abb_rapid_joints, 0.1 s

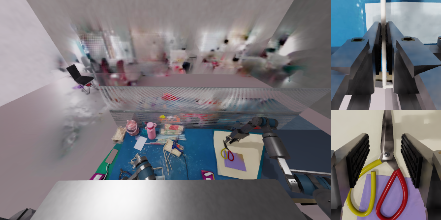R joints 132 -51 -99 -58 36 93 -5, 495 -583 81, 15 -2 -99, -14 -99 0, 35. L joints -79 -101 155 -108 16 113 -67, 217 110 51, 1 0 -100, 14 -99 1, 4. Torso joints 193. Base. Camera 52 4 866, 75 -1 -66, -1 -100 0
T_ROB_R: MoveAbsJ [132.4,-51.0,-99.3,-58.4,36.3,92.9,-5.1], vmax, fine, tool0;
T_ROB_R: g_MoveTo 34.5;
T_ROB_L: MoveAbsJ [-79.3,-101.2,155.4,-108.3,16.0,112.7,-66.7], vmax, fine, tool0;
T_ROB_L: g_MoveTo 3.8;
Set_torso [193.0];
Set_base [0.0,0.0,0.0];

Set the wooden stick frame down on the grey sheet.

T_ROB_R: g_MoveTo 35.7;
T_ROB_L: MoveAbsJ [-79.2,-101.0,155.2,-108.4,16.0,112.4,-66.5], vmax, fine, tool0;
T_ROB_L: g_MoveTo 24.5;
Set_base [-0.1,-0.1,0.0];
